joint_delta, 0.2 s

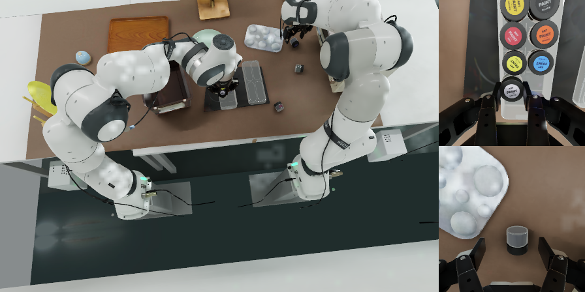R joints 4 17 -7 -115 4 133 -19, 598 -427 38, 0 3 -100, 27 -96 -3, 77. L joints -45 12 -14 -120 5 132 -61, 340 -51 54, 0 0 -100, 4 -100 0, 34. Camera -209 7 1086, 28 -2 -96, -10 -99 -1

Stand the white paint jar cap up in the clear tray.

R504525496509479516496501 L499505500504502500498466
